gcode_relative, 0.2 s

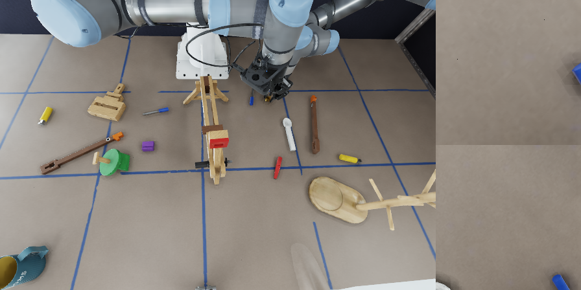R 387 224 224, -18 19 -97, -72 -70 0, 34. L 257 315 18, 0 -1 -100, -72 -69 1, 34. Camera 807 5 703, -41 7 -91, 6 100 5

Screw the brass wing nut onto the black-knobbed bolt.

T1 G91 G1 X0.0 Y0.0 Z0.0 A0.0 B0.0 C0.0 S34.1
T2 G91 G1 X0.1 Y0.2 Z0.5 A0.0 B0.2 C0.0 S0.0
